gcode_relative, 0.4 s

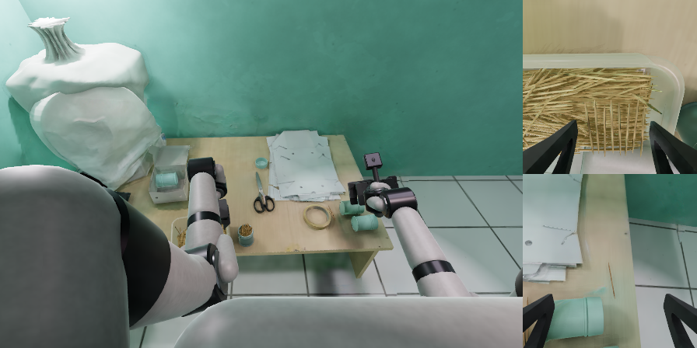R 594 -271 121, 75 -12 -65, 2 -98 20, 89. L 488 206 57, 0 0 -100, 19 -98 0, 60. Base. Camera 64 62 733, 69 0 -72, 0 -100 0

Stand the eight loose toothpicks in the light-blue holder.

T2 G91 G1 X0.5 Y1.4 Z-9.0 A0.0 B-0.1 C0.0 S60.8
